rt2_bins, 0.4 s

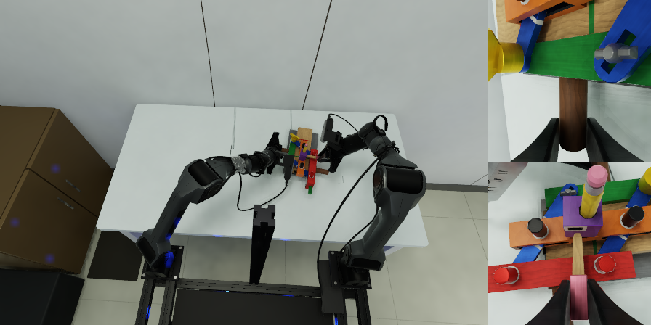R 368 -235 107, 12 48 -87, 97 -25 0, 13. L 435 -82 46, 66 -34 -67, -68 12 -73, 21. Camera -179 21 1016, 49 3 -87, 4 -100 -1

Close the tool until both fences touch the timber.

0 128 129 129 128 128 128 255 128 128 128 128 128 128 255
